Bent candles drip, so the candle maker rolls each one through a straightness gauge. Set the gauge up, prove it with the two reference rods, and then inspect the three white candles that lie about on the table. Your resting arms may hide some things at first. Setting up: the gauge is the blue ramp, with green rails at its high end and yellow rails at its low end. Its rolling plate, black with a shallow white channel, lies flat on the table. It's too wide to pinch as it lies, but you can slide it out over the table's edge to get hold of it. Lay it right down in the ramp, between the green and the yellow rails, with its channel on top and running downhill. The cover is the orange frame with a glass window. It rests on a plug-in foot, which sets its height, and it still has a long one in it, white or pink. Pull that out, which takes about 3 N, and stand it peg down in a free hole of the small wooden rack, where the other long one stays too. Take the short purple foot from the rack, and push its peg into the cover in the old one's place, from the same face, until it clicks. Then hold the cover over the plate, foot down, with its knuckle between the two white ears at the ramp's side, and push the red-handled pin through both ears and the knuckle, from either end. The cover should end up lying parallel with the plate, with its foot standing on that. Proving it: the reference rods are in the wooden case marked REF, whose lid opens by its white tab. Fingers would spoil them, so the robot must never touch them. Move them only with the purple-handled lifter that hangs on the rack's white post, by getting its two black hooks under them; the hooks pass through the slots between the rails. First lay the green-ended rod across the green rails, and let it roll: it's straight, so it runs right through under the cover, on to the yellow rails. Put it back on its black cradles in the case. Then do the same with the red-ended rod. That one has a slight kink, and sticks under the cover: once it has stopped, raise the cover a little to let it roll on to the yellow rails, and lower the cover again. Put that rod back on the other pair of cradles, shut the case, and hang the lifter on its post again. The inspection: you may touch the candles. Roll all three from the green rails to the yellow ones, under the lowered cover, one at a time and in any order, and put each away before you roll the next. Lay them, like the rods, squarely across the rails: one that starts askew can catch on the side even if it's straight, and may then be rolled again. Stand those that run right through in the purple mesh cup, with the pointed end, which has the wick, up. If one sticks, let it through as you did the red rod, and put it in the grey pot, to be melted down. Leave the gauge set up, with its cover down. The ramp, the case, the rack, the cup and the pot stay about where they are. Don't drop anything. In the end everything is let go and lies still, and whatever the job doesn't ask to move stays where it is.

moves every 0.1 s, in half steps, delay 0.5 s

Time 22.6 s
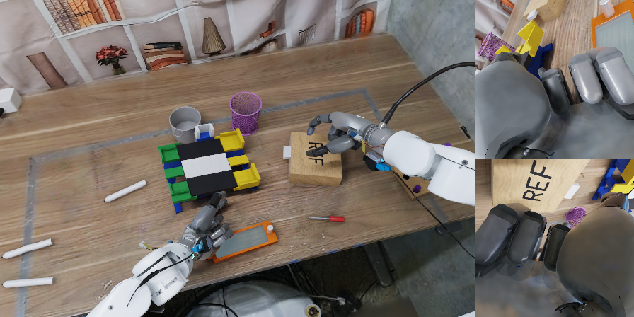C556 R545686383441581496485484402058e641622285 L491703354563495578503600505034e416648232

R517528447504492464495
R514534442503492466500e489532511
R513542437505492466500e483548508
R512552429503494468500
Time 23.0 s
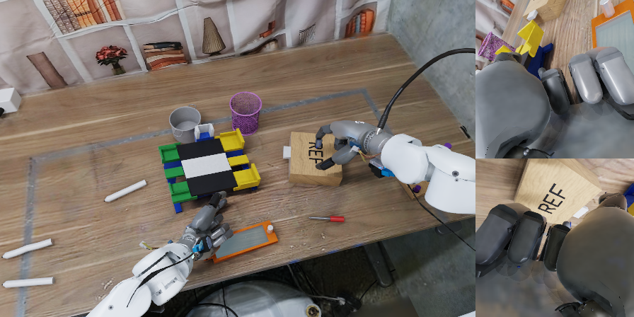C556 R550688376463593495488490401055e641617287 L491703354563495578503600505034e416648232

R503542445497496481500
R504540449497498482495
R511532460505498476495
R512546449498498479500e483554481
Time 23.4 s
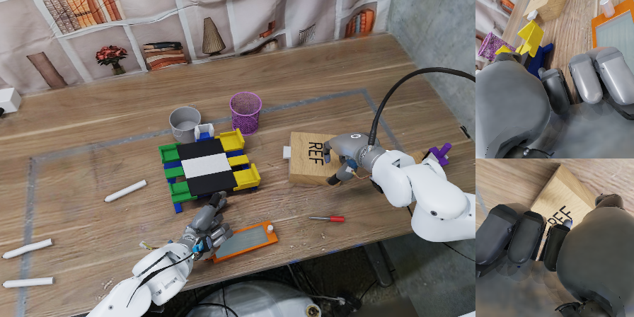C556 R555693367493600501492501400045e640619291 L491703354563495578503600505034e416648232

R508536465495498488500e491538474
R511528474499500489500
R511518482503500488500
R508526473499498489500
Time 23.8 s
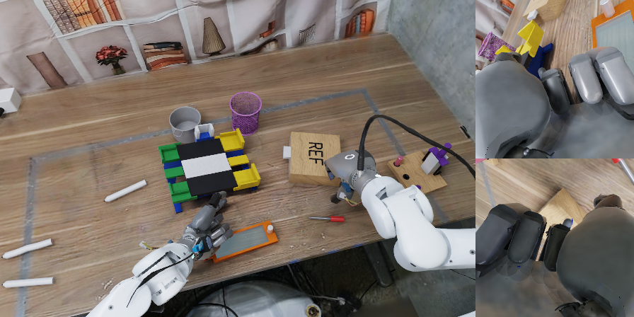C556 R558698359511599506495507400041e636627291 L491703354563495578503600505034e416648232

R508522479499498489500e494528471
R507518481500500492500e495528467
R509516484500502494500
R507516483500500492500
